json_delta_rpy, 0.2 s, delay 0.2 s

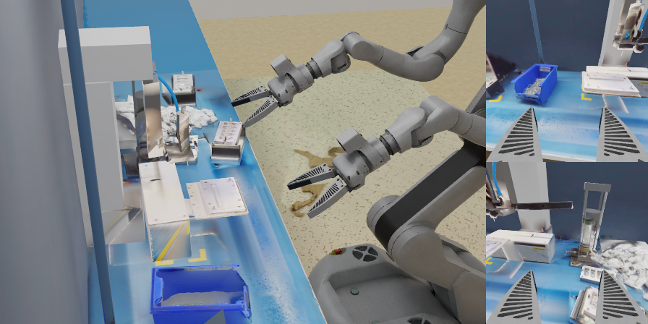R 518 -231 192, 90 0 -44, 1 -100 3, 119. L 511 243 186, 89 2 -46, 1 -100 -1, 119. Base. Camera 1070 1538 1143, -26 -82 -52, -95 30 0

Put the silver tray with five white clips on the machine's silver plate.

{"base": {"forward": 9.3, "left": -1.4, "turn_left": 0.9}}
